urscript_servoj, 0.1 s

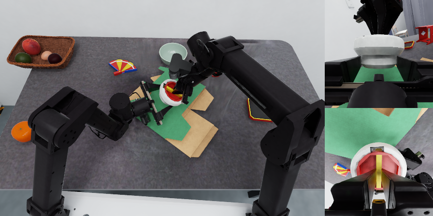R joints 24 116 110 -64 -23 -49, 389 -47 174, 9 49 -87, -98 20 1, 9. L joints -28 125 51 79 35 -162, 394 -28 140, 44 -90 6, -84 -43 -33, 72. Camera -18 5 717, 53 -1 -85, 2 -100 3
servoj([0.4258, 2.0248, 1.9162, -1.1157, -0.3963, -0.8500]) # right
rq_move(230) # right
servoj([-0.4871, 2.1832, 0.8944, 1.3791, 0.6026, -2.8318]) # left
rq_move(46) # left

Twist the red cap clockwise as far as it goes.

servoj([0.4269, 2.0261, 1.9025, -1.1042, -0.4018, -0.8120]) # right
rq_move(255) # right
servoj([-0.4908, 2.1788, 0.8990, 1.4027, 0.6073, -2.8347]) # left
rq_move(166) # left
